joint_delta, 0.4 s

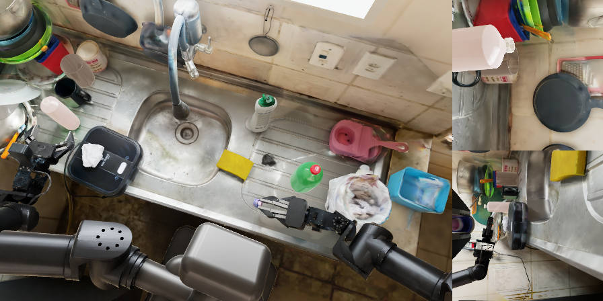R joints -116 -64 154 -131 121 20 -23, 265 -52 200, -8 94 -34, -100 -9 0, 17. L joints -55 112 -129 -100 91 -62 -5, 254 654 158, 96 20 -20, 20 -98 -4, 106. Camera 124 5 1201, 24 10 -96, 38 -93 -1

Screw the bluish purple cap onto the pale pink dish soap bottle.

R500500500500500500500483 L499509521507548546464501
